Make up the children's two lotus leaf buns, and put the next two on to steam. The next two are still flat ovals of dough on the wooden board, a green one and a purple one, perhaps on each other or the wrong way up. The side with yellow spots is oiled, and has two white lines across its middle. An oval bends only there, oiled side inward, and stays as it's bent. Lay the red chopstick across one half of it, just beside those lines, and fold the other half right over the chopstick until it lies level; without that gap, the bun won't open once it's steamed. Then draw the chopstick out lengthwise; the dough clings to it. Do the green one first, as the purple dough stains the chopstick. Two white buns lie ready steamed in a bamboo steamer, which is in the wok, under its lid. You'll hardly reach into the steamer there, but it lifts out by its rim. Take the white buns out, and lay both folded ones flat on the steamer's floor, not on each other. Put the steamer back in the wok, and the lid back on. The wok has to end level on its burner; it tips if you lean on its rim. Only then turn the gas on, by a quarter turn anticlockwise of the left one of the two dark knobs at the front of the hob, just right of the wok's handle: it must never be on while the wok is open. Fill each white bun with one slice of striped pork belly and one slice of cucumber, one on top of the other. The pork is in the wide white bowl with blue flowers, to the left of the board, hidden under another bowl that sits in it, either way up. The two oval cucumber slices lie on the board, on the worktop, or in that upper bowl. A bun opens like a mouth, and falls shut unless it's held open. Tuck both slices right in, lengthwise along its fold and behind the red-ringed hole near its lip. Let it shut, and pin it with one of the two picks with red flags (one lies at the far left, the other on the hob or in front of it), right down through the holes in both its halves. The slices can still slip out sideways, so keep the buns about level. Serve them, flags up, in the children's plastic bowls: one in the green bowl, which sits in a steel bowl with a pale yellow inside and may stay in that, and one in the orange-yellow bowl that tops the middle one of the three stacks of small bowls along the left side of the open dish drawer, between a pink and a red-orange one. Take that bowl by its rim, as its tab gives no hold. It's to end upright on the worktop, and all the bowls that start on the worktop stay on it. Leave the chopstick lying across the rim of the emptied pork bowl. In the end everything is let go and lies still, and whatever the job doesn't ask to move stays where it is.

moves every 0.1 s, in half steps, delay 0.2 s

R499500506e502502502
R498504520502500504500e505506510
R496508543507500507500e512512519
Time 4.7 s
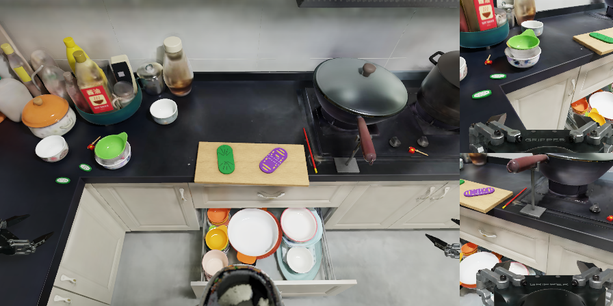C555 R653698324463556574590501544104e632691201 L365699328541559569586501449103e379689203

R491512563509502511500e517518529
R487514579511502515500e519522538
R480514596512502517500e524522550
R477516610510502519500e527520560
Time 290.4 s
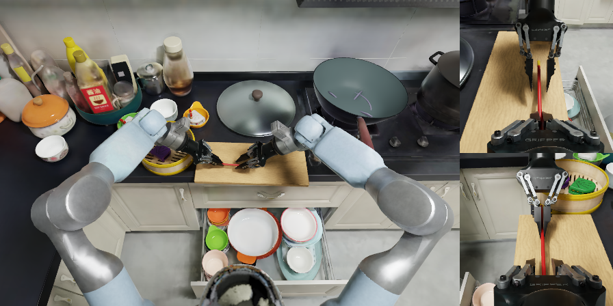C555 R507712385426567503505501600027e597629304 L498713386571571496495500400005e421627305

R502488500
R504476500
R504472502
R502476502
R502482500
R502484500
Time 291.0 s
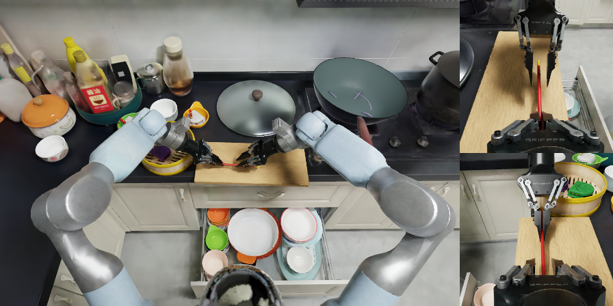C555 R508708385426567503505501600027e597629303 L498713386571571496495500400005e421627305

R502486500
R500486500
R500486500
R500486500 Le490506501
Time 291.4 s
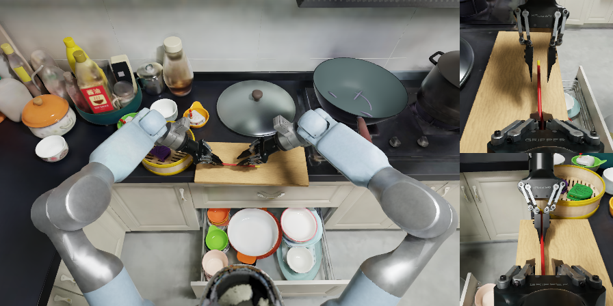C555 R508706385426567503505501600027e597628302 L498713386571571496495500400005e421628305

R500490500 Le490506501
R500494500
R498496498
R498496498
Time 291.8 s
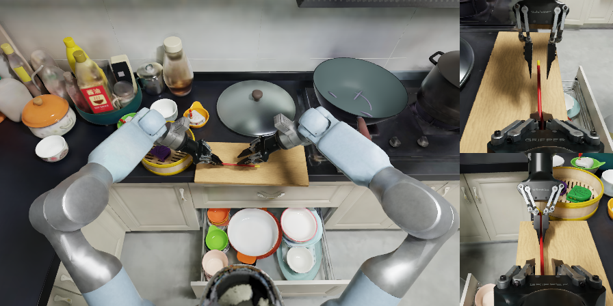C555 R509705385426567503505501600027e597627302 L498712386571571496495500400005e420628305

hold
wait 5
L488496495500484500496
L473492490502468500496
L466486479502464498495
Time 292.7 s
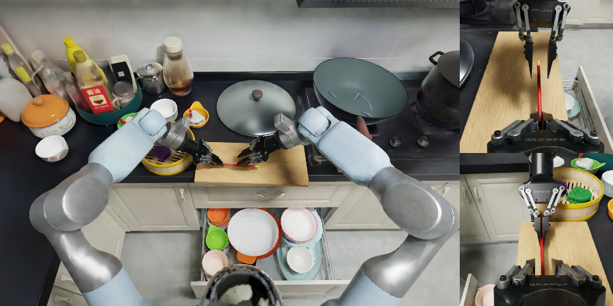C555 R509704385426567503505501600027e597627302 L497713386571571500500500400005e418627302

L470488475500464498495
L470492475500462498495
L470492475500464498495
L470492473500464498495
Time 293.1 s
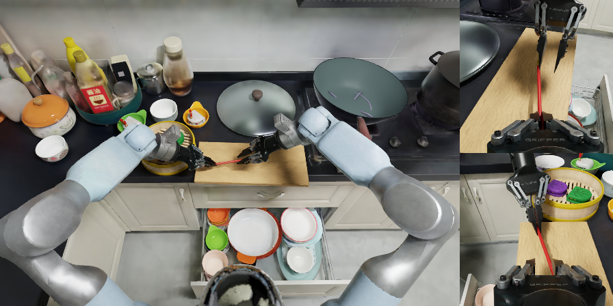C555 R509704385426567503505501600027e597627302 L489710385568570521528502404006e411621288

L470490477500462500495
L472490474500464500495
L472490474502464498495
L470492477502462498495
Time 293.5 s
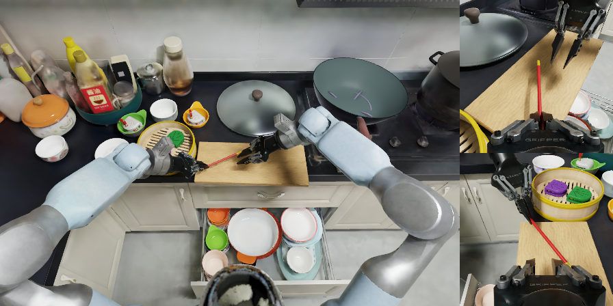C555 R509704385426567503505501600027e597627302 L482709382560569540553502415006e407616274

L470494477500462500495
L470494479500464500495
L468494481500464500495
L466494483500464500495
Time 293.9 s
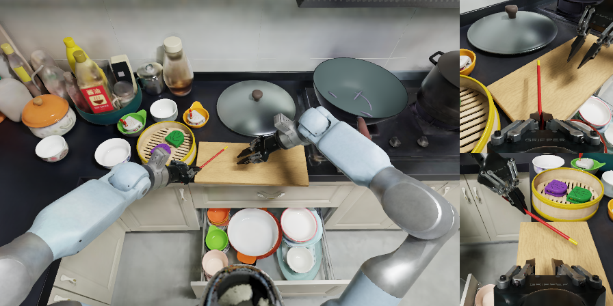C555 R509704385426567503505501600027e597627302 L475707379547568556575502434006e406613261

L467494485502464500495
L467496487502462500495
L467496487502462500495
L455494486502470500495e491504469
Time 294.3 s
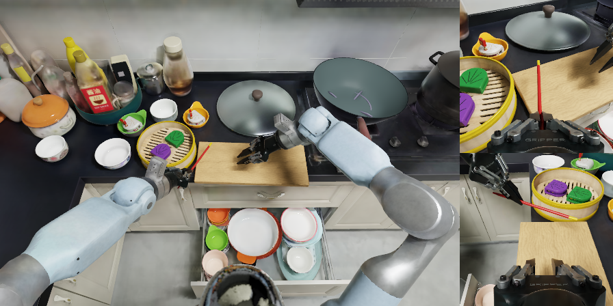C555 R509704385426567503505501600027e597627302 L467706377530567568591501458006e409611252

L438492485502476500495e469518465
L445492491500482498495
L441494495500484498495
L430496500502482498495
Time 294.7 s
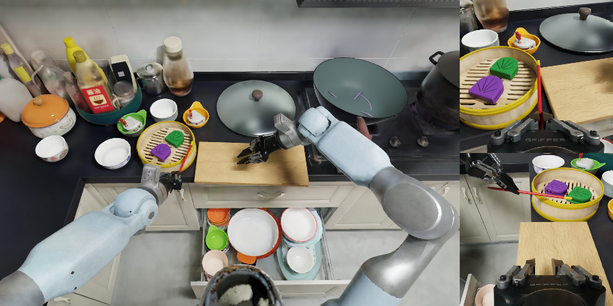C555 R509704385426567503505501600027e597627302 L456705374517567572597502476006e408611246

L422498501502480498495e466524477
L450498500500488500495e467524487
L454498504500488500495
L437496512502484500495
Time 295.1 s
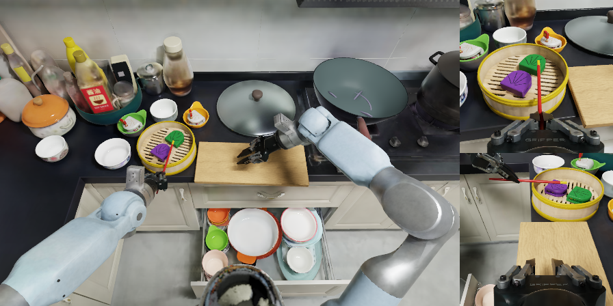C555 R509704385426567503505501600027e597627302 L443705374509567574599501487006e404614242

L425496513502482498495e475520490
L449496508502488498495e473520492
L453496512502488498495
L439498517500486500495
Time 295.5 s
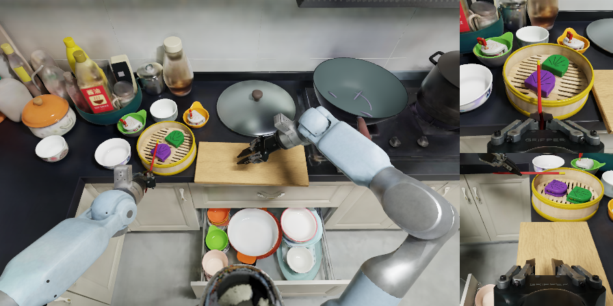C555 R509704385426567503505501600027e597627302 L431704376502566575600501497006e400617241

L426498523500484500495
L449500516500488500495e476520506
L452500520502490500495e471524511
L446500531502490498495
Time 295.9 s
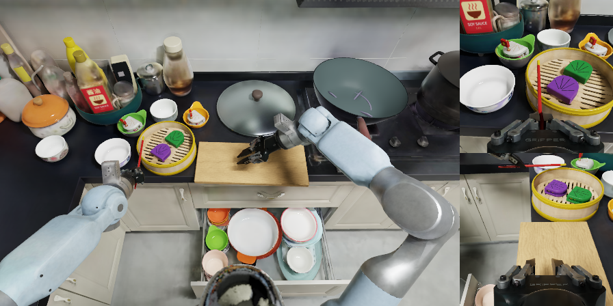C555 R508704385426567503505501600027e597627302 L419704379494566575600502506006e398619242

L431498536500486498495
L454500522500492500495
L456500524500492500495e481516518
L447502533500490498495e478520526
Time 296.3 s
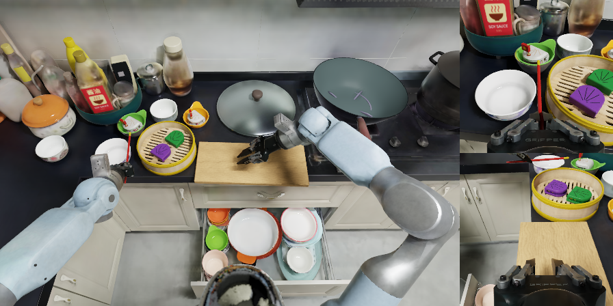C555 R508704385426567503505501600027e597627302 L409704385490566575599501513006e394622246

L436498544502486498495
L456496530502492500495
L460508528500492500495
L451520532500490500495e481522534
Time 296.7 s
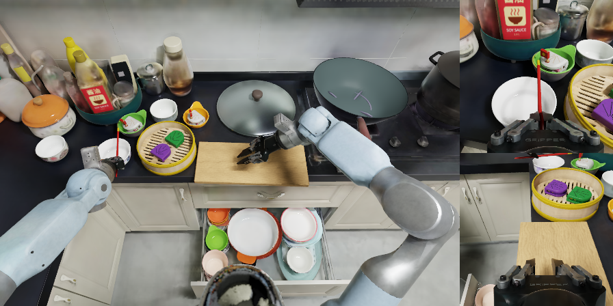C555 R508704385426567503505501600027e597627302 L398704391485566574598501520006e391625252

L462516523500492500495e478524522
R470498501500502500500 L487516509
R440496499500504502500 L502516502
R427496494500502502500 L500524500
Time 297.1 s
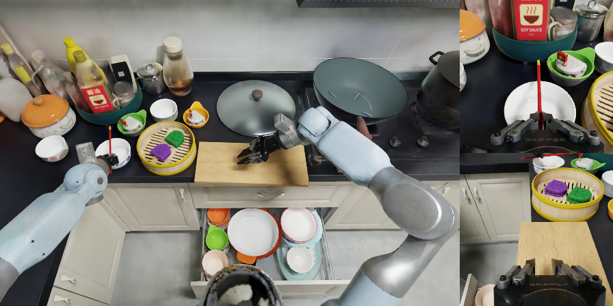C555 R507704385426567504506501600027e596627302 L393707395482566573597501524006e389627255

R431498494500504500500 L500518498
R429500496500504500500 L498512498e488514499
R431498494500502502500 L498506500e488516497
R431498496500504502500 L502504500500500498529
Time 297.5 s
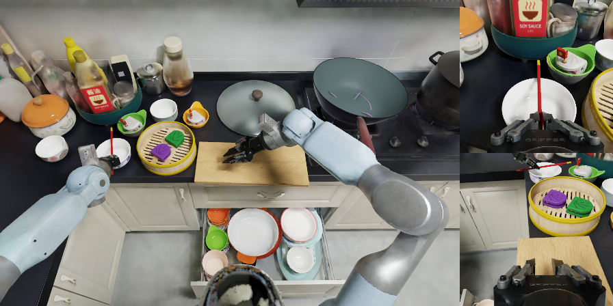C555 R492703384425566506509501600027e590625304 L392710395481566573597501524006e388628256

R431502496500506502500 L502500500502500500529
R429500494 L500500500502500500524
R431500496500502500500 L503482492500500500508
R428498498500504500500e476510520 L503464484
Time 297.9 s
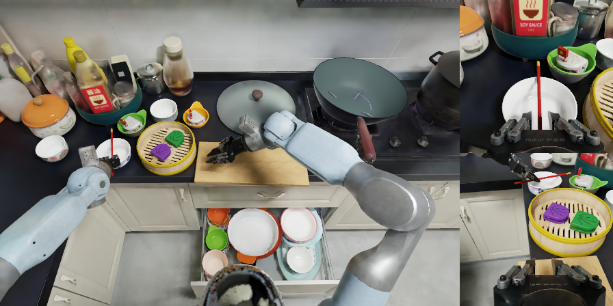C555 R478702384424565508512501599027e584624306 L393711395482565574597500524031e387630255

R432498498500504502500e482514520 L504454482
R432498498500504504500 L494456472502508500540e487512447
R428500498500506502500 L485454463502514500540e484522429
R429498496 L479454464504514498540
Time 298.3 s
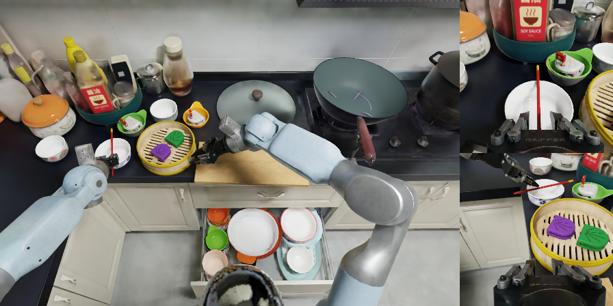C555 R464701384424564511516501599027e578625309 L393704391483566574598501521043e386630249

R431498496500504500500e476520524 L476450460504518500539
R434496502500506502500e482526528 L470452454504520500528e513500423
R434496498 L468452457504518498515e528484431
R458498498 L471470468502510500505
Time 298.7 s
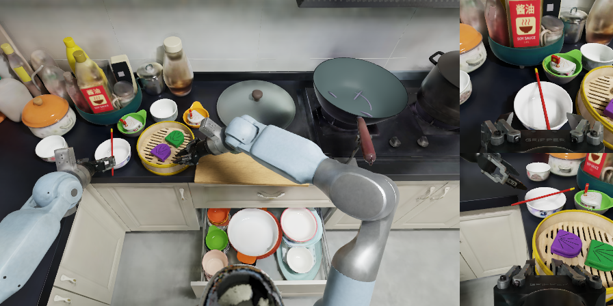C555 R449700383424563514520501598027e571627313 L389694382496564576600500504097e385633234

R468500501502502502500 L476476476502508500500
R468500505e493520517 L484478475502510500500e534470477
R464500497500502500500e494524521 L480474480502508500500e545456482
R472498498 L478484480500506502500
